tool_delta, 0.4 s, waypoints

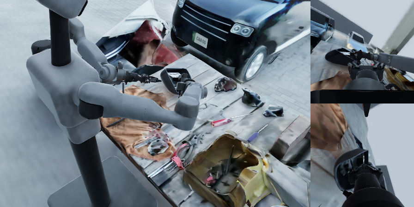R 147 918 1287, -19 35 92, 9 -92 37, 5. L 18 832 1137, 97 21 11, 20 -46 -87, 89. Camera 1029, 0 66 75, 100 0 0

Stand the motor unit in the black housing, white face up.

R501496506500500500495 L500500500500500500501
